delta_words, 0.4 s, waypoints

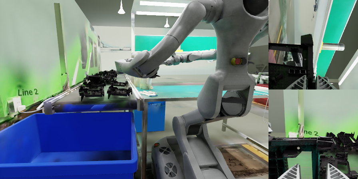R 193 4 1266, -98 19 -10, -11 -2 99, 39. L 142 -32 1164, 57 -10 81, -11 -99 -4, 12. Camera 242, 0 19 98, 100 0 0

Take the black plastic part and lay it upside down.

R left 32 down 1 near 2 tipaway 0 close 39 L right 0 tipaway 0 close 12
